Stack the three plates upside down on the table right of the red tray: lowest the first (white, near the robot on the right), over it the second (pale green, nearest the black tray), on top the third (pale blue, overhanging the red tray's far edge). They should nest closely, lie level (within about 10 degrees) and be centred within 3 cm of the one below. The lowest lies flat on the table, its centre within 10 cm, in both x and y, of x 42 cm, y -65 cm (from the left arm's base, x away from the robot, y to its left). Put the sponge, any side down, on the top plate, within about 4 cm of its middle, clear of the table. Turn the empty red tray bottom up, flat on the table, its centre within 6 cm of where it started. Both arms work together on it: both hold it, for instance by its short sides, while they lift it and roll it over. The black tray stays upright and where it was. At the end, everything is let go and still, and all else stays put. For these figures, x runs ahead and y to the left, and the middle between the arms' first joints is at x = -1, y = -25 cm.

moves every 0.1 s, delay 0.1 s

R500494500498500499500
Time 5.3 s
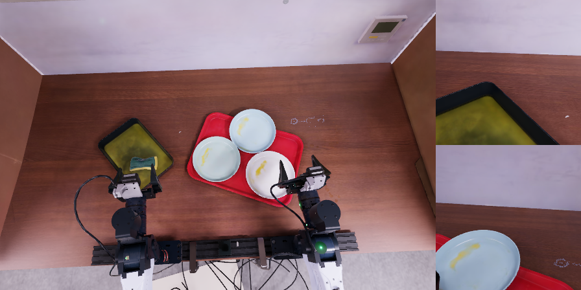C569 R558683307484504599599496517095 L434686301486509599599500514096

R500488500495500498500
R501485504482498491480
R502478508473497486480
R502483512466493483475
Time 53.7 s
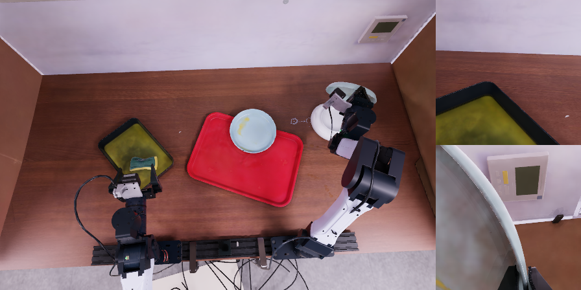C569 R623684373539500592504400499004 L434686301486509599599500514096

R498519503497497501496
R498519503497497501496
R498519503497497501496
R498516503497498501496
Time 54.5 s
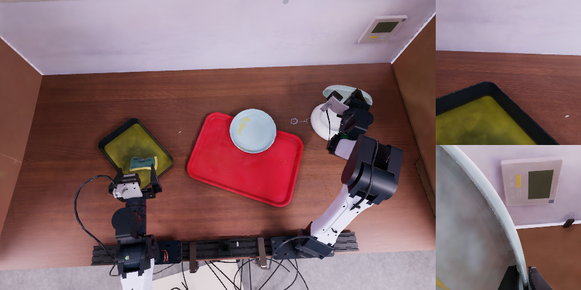C569 R622689374537503593505400501004 L434686301486509599599500514096

hold
hold
R501497500500500499514
R501496500500500499508
R500495500500500500511
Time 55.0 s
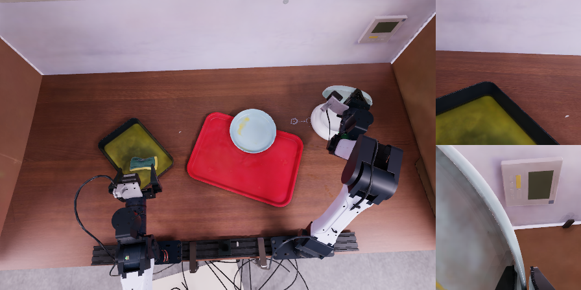C569 R622689374537503593505400502010 L434686301486509599599500514096

R500494501
R496498495
R491501489499500500500
R486507481498500500500
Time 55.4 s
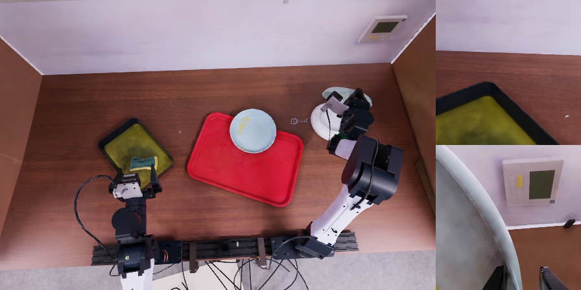C569 R622691373537504593505400503017 L434686301486509599599500514096

R482509476497500500500
R482507474498501500500
R481506473498501499500
R481512474494501501507
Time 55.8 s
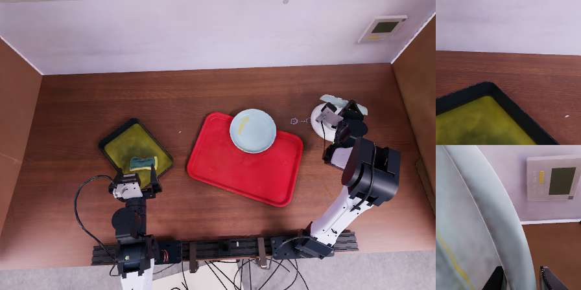C569 R618699364537511592507401509017 L434686301486509599599500514096

R482516474490501502507
R485517476489501503509
R486518477489501503506
R487519480490501503508
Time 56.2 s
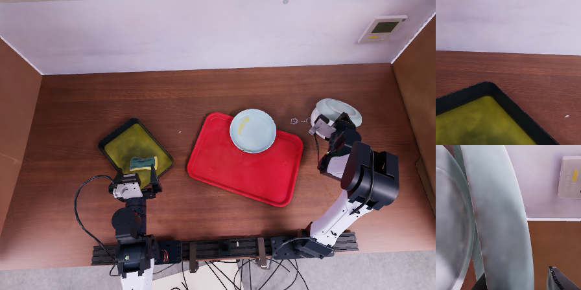C569 R613710356536526589512403523029 L434686301486509599599500514096

R488520482491501503505
R490516486493501502506
R492515489494500502500
R490510487494500502500
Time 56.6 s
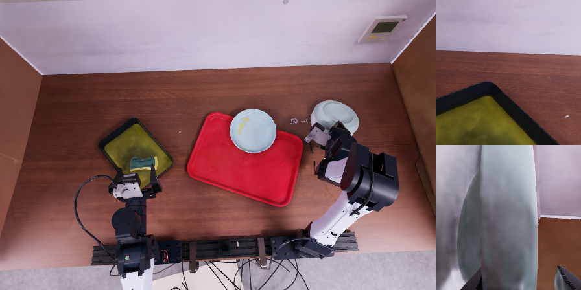C569 R611716351536535587515406532037 L434686301486509599599500514096

R488507483493500503500
R487503479491500503500
R487491481493500503500
R489488485489500505500
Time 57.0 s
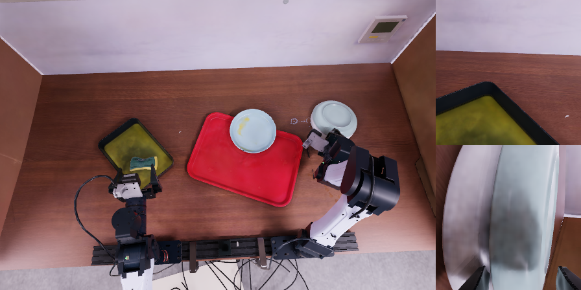C569 R608721345534547581520412543037 L434686301486509599599500514096

R490487488485500506500
R494473497481500508500
R499456509480500509500
R504439518485500507490
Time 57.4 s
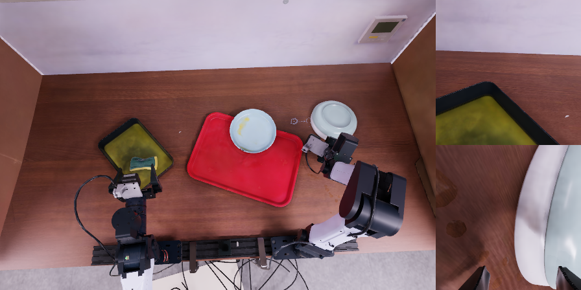C569 R605723337524577559531436570037 L434686301486509599599500514096

R506435521489500505490
R504450517495500503493
R503464514500500500500
R499481507
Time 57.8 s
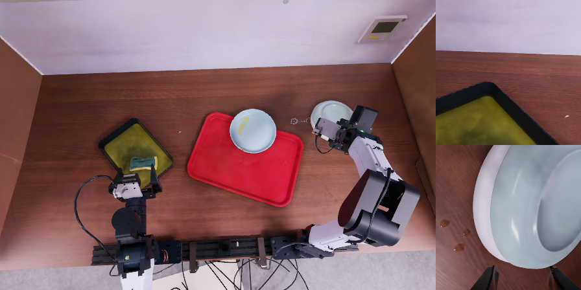C569 R607707343520584550534446577026 L434686301486509599599500514096

R498490503
R498492503
R498492503
R498492503
R498492503
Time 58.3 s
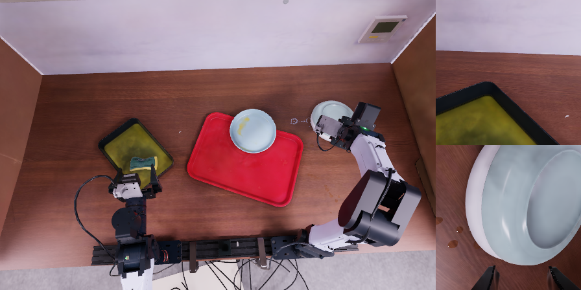C569 R607707343520585549534447577026 L434686301486509599599500514096

R498493503
R498495502
R498496501
R499496500
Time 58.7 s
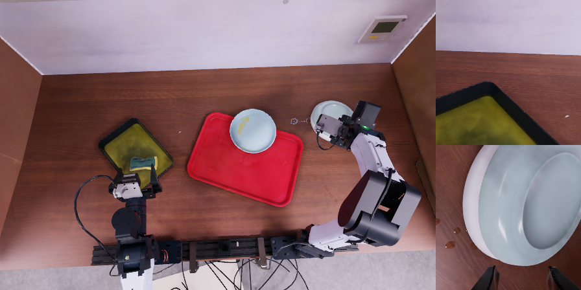C569 R607706343520585550534447577026 L434686301486509599599500514096

R500496500
R501496500
R501496500
R501497500
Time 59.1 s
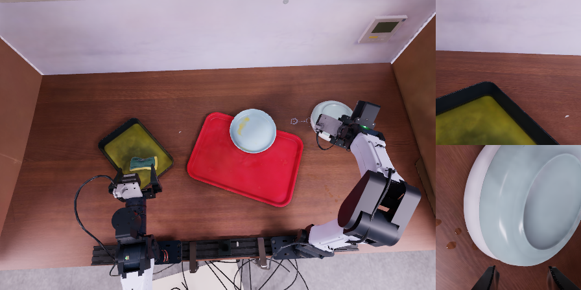C569 R607706343520585550534447577026 L434686301486509599599500514096

hold
hold
hold
R497494501501502502500
R494487501502504504500
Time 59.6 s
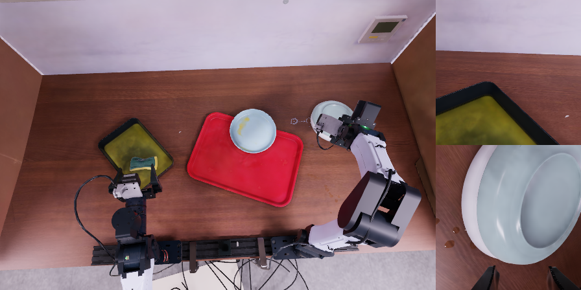C569 R607705343520585550535447577026 L434686301486509599599500514096

R478482504505515513500
R463480506509524522500
R452486506510533530500
R450493503509539535500
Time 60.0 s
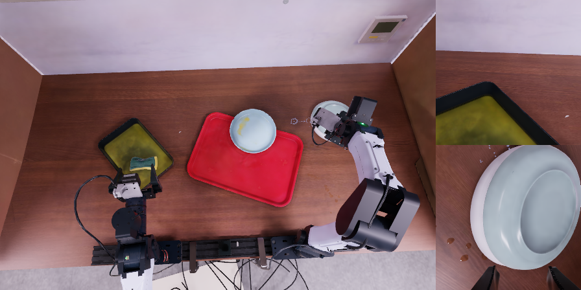C569 R597699344515584551555449567026 L434686301486509599599500514096

R450498500508542539500
R450502498506544540500
R450506493503544541504
R449511488500544542500
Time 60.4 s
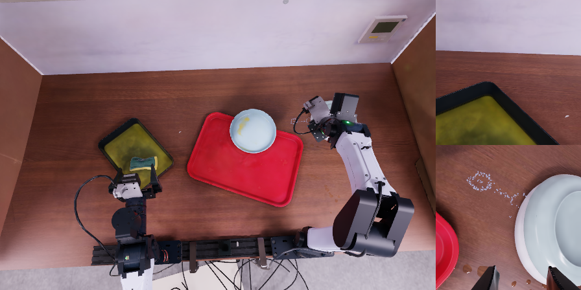C569 R581695346506583555589471534027 L434686301486509599599500514096

R450515483497545542500
R450517481495545542500
R451517479493545541500
R453518477491545540500
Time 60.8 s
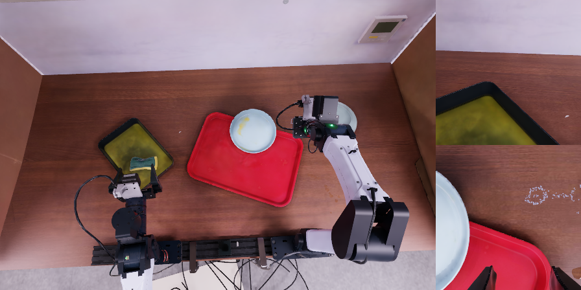C569 R565696342496583555599509494029 L434686301486509599599500514096

R455520475489546540500
R456522473487547539500
R459530472486545537500
R462536473485544534500
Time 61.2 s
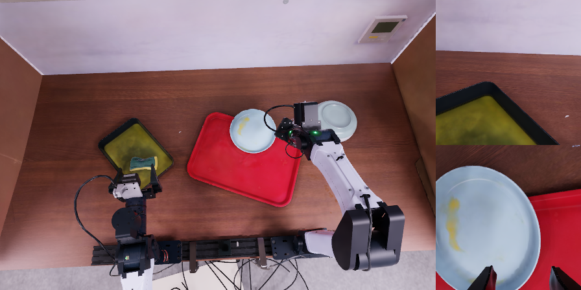C569 R550700336487585552579540453029 L434686301486509599599500514096

R475546479487532525500
R487552484490522516500
R497549487491512508500
R499546485490506504500
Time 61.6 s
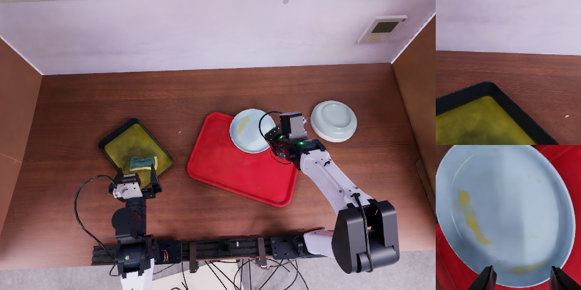C569 R544707333483583552555552435029 L434686301486509599599500514096

R500533488492502501500
R500525489494501500500
R500522490495500500500
R500522489494499500500
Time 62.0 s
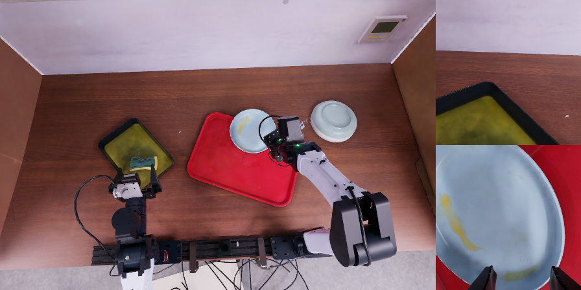C569 R543712333483584551550552431029 L434686301486509599599500514096

R500522489494499500500
R500521489494499499500
R500517491495499499500
R500509495
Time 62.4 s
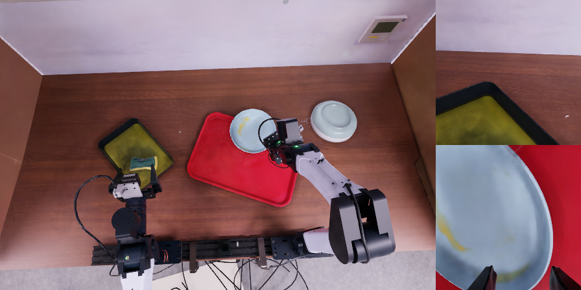C569 R544716331483586547551549429029 L434686301486509599599500514096

R500504498
R500502499
hold
hold
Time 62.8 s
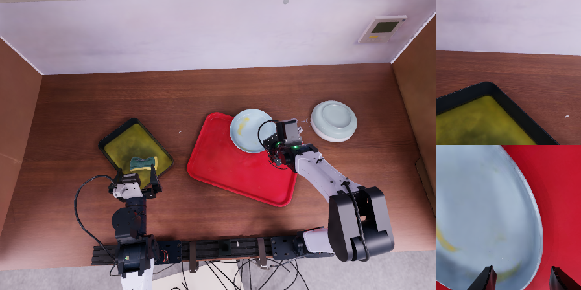C569 R544717330483587546551548429029 L434686301486509599599500514096

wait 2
R500508501502499500500
R500516502503499499500
R501521499
R501520497
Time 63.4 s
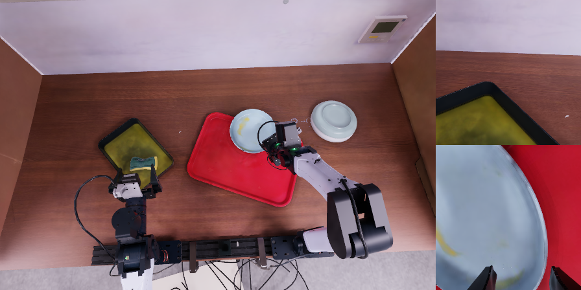C569 R543720331482585549551551430029 L434686301486509599599500514096

R501515499
R500513500
R500512501500500499491
R499512501500500499491
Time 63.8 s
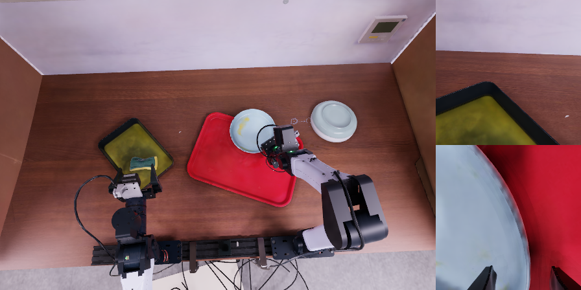C569 R543726331482585549551550430026 L434686301486509599599500514096

R499509501500500499492
R499507501
R500503502
R501501501
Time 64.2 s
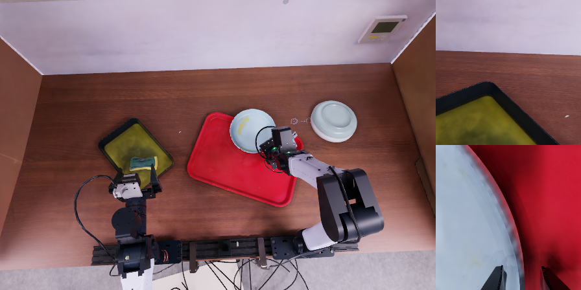C569 R542729331482586548552550431018 L434686301486509599599500514096

R501500502
R501499502
R501499502
R501499502
R502499502
R502499502
R501499502
hold
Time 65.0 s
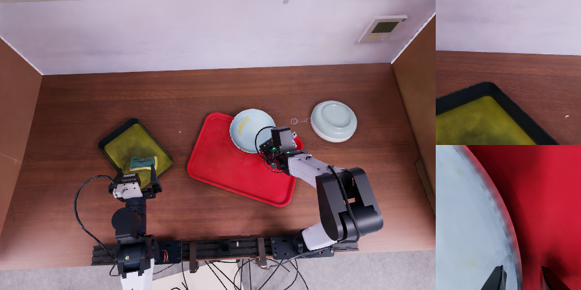C569 R543729331483586548552550431018 L434686301486509599599500514096

hold
hold
hold
R499499502500500501492
R499500503500500501492
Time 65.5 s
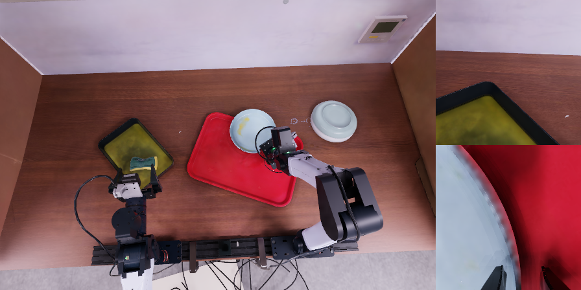C569 R543729331483586548552549430014 L434686301486509599599500514096

R498500503500500501494
R498499503
R498498503501500501490
R499498502500500500492
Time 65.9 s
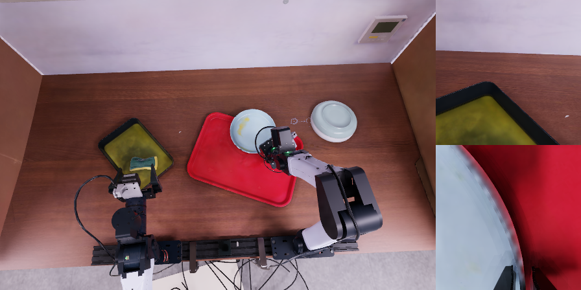C569 R543729332483586549551550430004 L434686301486509599599500514096

hold
hold
hold
hold
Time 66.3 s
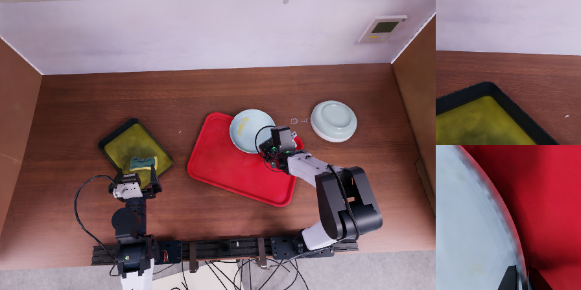C569 R543729332483586549551550430004 L434686301486509599599500514096

hold
R500498501500498499496
R500497501
R502493503500496496496
